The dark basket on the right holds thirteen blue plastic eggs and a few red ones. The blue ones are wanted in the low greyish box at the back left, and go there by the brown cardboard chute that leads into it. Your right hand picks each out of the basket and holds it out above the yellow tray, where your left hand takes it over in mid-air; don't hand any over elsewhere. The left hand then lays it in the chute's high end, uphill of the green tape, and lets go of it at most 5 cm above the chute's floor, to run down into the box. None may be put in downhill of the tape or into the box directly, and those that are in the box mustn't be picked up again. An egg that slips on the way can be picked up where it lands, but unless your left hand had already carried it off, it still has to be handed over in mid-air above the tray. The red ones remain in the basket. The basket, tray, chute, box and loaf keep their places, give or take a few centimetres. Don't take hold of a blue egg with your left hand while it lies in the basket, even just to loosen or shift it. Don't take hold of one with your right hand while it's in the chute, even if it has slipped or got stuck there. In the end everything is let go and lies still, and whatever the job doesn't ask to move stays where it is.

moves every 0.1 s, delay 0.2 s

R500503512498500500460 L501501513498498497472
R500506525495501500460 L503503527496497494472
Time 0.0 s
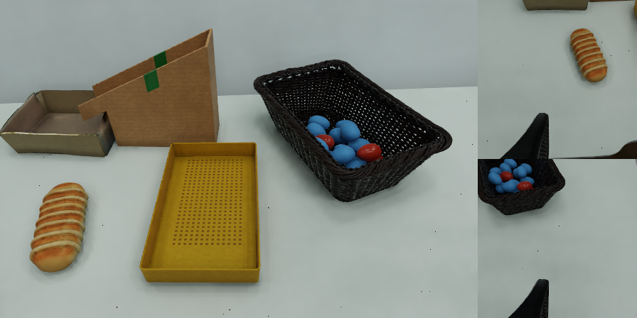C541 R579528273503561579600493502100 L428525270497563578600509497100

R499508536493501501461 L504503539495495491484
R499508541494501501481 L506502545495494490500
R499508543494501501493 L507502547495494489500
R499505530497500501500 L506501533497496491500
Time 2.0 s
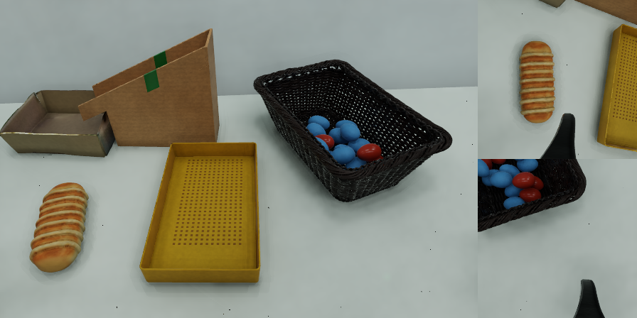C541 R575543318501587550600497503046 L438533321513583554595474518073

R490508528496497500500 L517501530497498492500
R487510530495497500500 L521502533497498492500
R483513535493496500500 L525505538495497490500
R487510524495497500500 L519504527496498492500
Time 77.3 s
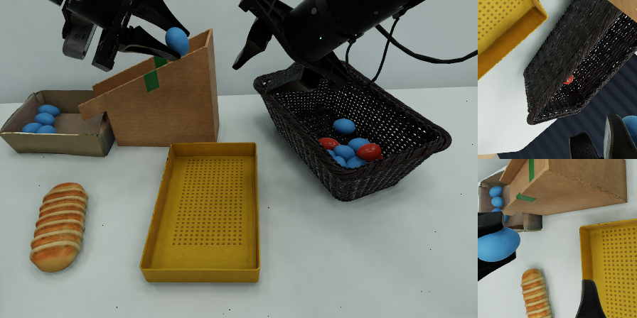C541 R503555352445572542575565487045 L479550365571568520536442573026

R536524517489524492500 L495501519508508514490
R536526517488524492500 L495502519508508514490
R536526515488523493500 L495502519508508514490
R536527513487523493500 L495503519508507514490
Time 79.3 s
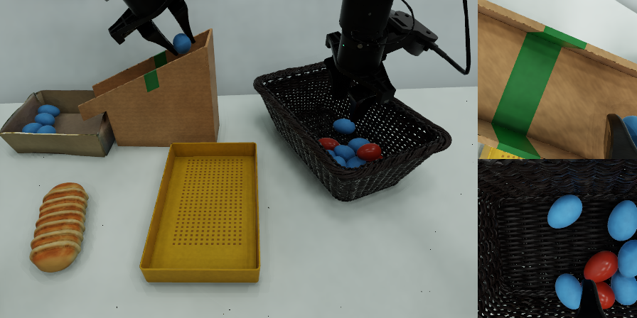C541 R541579369507598517530515406045 L475559390533589532584457533026

R515513501496507496500 L499504505503501502490
R515513501496507496500 L499503506503500502490
R513512500497505496500 L499500506504500502490
R511510499497504497500 L498500504503500502490
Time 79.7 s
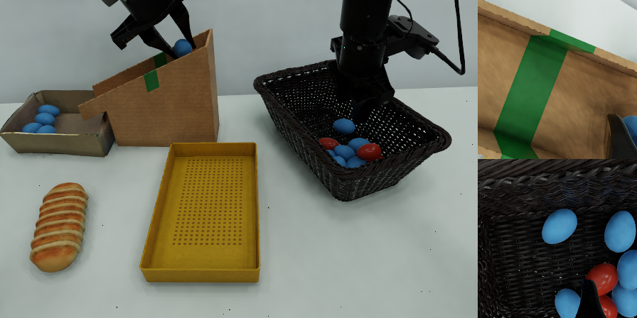C541 R543581370509599514525511404045 L475561390533589532585457532026

R510509498498503497500 L498499504
R509508499499502498500 L498498503
R509508499499502498500 L498497504
R509508499499502498500 L498497504
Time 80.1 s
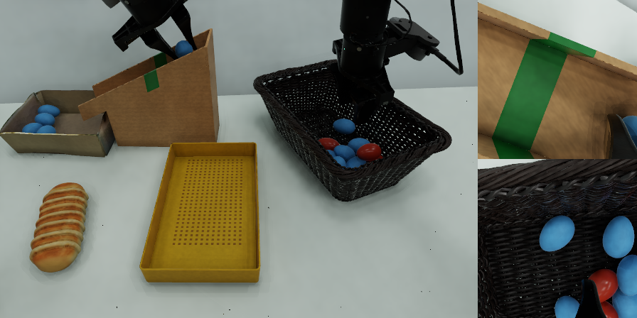C541 R544582370511599512522509403045 L476562390532589533585458532026

R508508498 L498497503
R505506498 L499497503
R502504499 L500497502
L500497501
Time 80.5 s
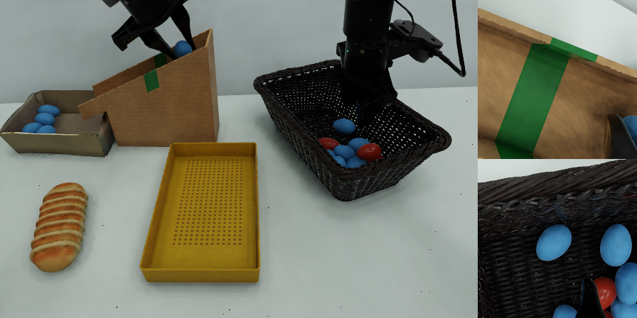C541 R546583370513599511521508402045 L475562391531589534585458531026

L500498501
L500498501
L500498500
hold
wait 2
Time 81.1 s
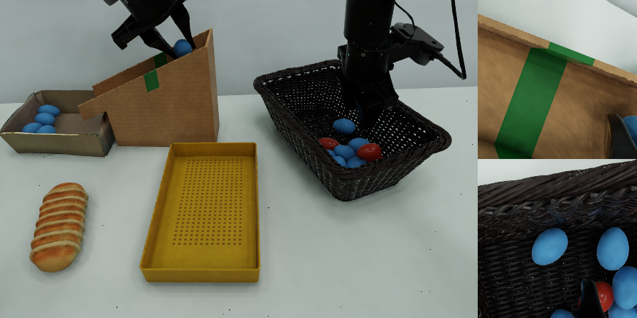C541 R546584369513599510520507402045 L475562391531589535586458531026

hold
hold
hold
hold
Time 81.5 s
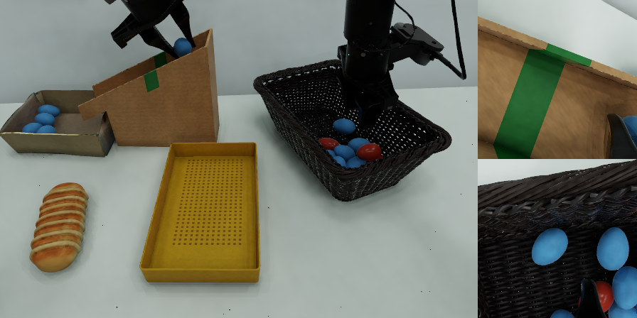C541 R546584369513599510520507402045 L475561391531588535586458530026

hold
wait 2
R501509500500500500492 L500500500500500499514
R503518501500500500492 L500500500500500499514
R504525502500500500495 L499490498499500499512
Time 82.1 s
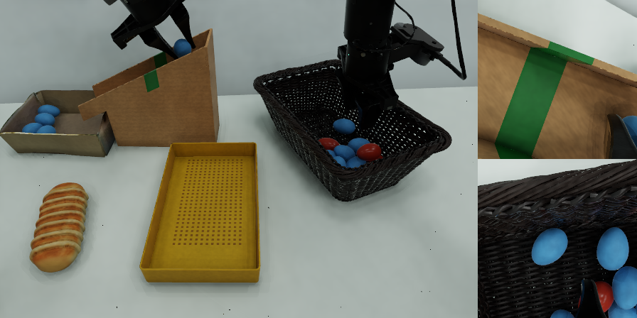C541 R546584369513599510521507402043 L475562391531589535586458530026

R505528504 L498481495
R504526504 L497471486496497494500
R503522504 L497468480494495491500
R502516505 L497472478492494490500
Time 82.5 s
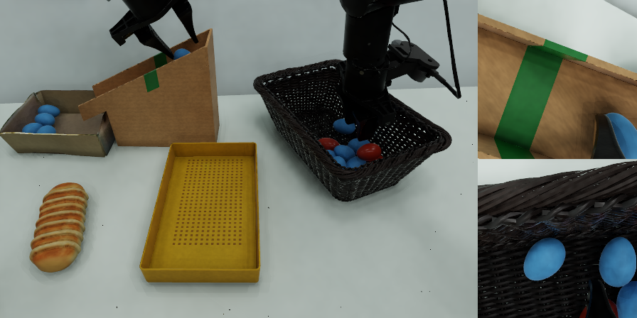C541 R547591369513599509521506402037 L475559390532588535586458530038

R501509504 L497485484493496493500
R501507505 L497492484493496494500
R500505506 L499496482494497495500
R501506506 L499496482494497495500
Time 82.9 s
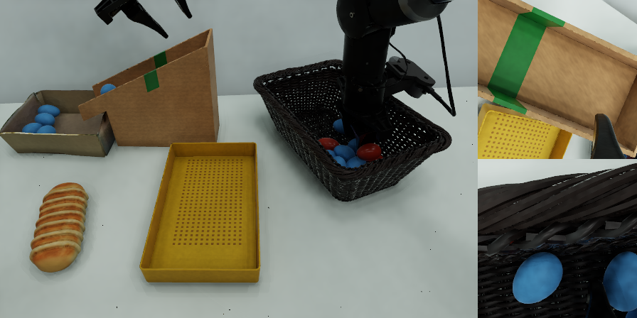C541 R548597369514599508521505402037 L474549386537587533580452536038

R500505506 L499494487496497495500
R500503506 L499495491497497495500
R500502506 L498496492497497496500
R500501506 L498496493497497496500
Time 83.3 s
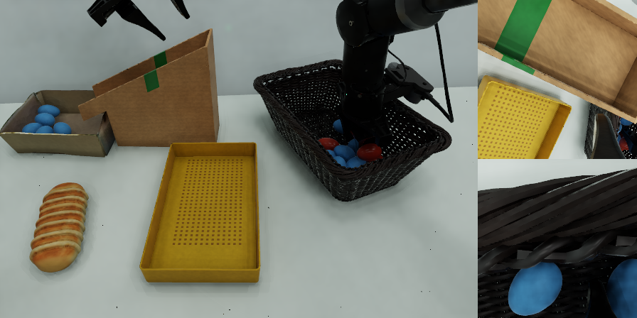C541 R548600369514599508521505402037 L474547380541587529577451540038

R500501506 L499496493497497496500
R500501506 L499496493498497496500
R500500505 L499498496498498497500
R499499505 L499499499
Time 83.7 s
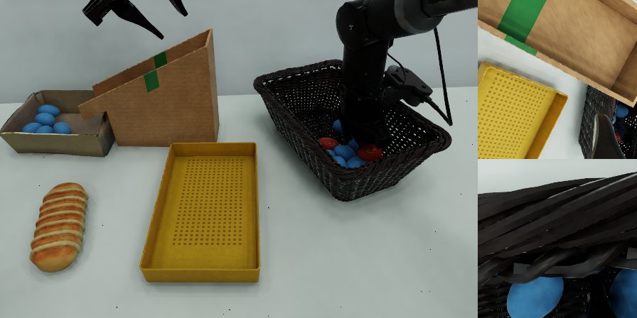C541 R549601369514599508521505402037 L474546377543586528575449543038

R499498505
R499498505
R499498505
R500498504
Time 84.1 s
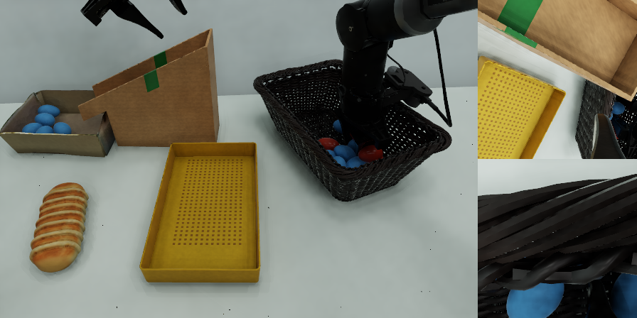C541 R549602370514599508521505402037 L474545376544586528574448543038

R500499502
hold
hold
L500502498
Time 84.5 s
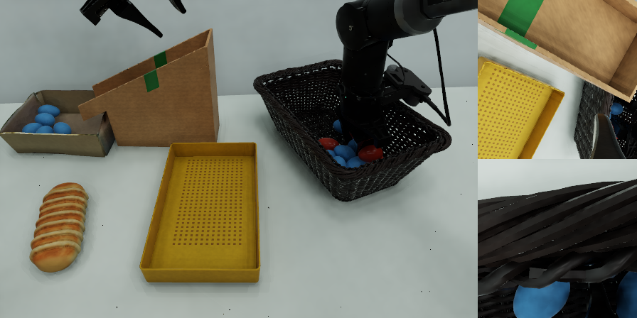C541 R549601370513599509520506402037 L474545377544585528573448544038

L500502499
L500502499
L499502499
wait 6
R500500500500500500492 L501502496498498498536
R500500500500500500492 L502503492496497495536
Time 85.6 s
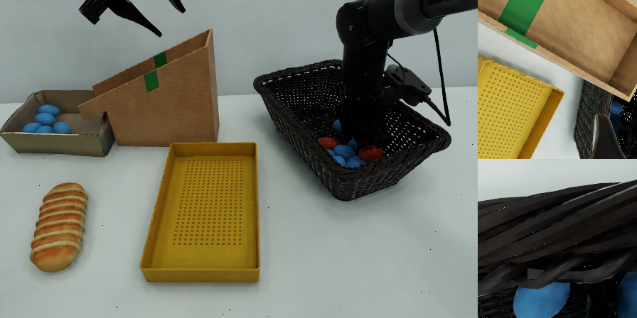C541 R549601371513599510520507402037 L474545377544585528573448544038

R500500500500500500485 L502502490495496493522
R500500500500500500485 L502496492496495491505
R499492499500500500485 L501493494497494491500
R498484498500500500485 L501493494497494491500
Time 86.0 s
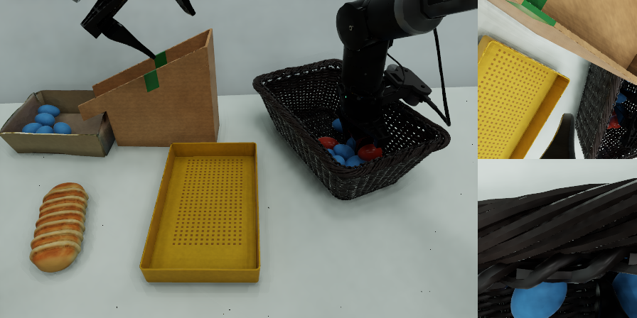C541 R549601371513599510520507402026 L475548373548585522569448550073

R496473496501497500492 L502494494497494491500
R495466494502495501492 L502495494497495492500
R488464493506488503492 L502495494498495492500
R482467492508483504490 L502494493498495492500
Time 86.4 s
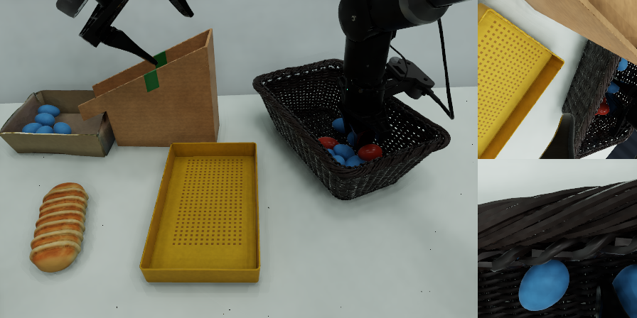C541 R548598371513599511520508402026 L475548370554582520561445557074

R474471492510479506490 L502494493498495492500
R468474491511478506490 L502495494498495491500
R465476489511478507490 L502495494497495492500
R464478489511478507490 L501496494497495492500
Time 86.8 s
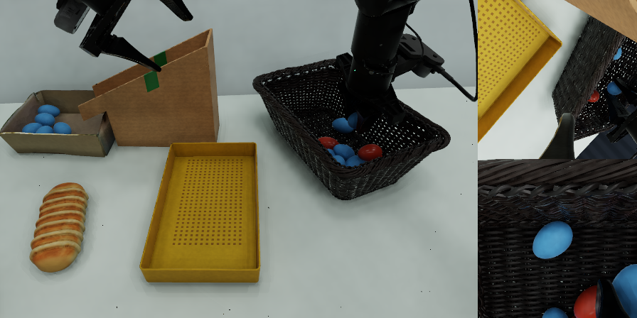C541 R545586369506597522536518409026 L476549366561577518552444565074

R463479489511478507490 L502496493497495492500
R463480489511479506490 L502496493497495492500
R463480488511479506490 L502496493498495492500
R463480488511479506490 L502496493498495492500
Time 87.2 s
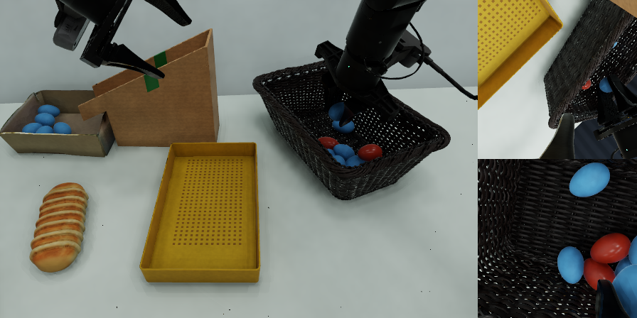C541 R535580366492594533554532422026 L477550362567572517542444571074

R463480488512478507490 L502496494498495492500
R463481488512478507490 L502496494497495492500
R463481488512478507490 L502496493497496492500
R463481489512479506490 L503497493497496492500
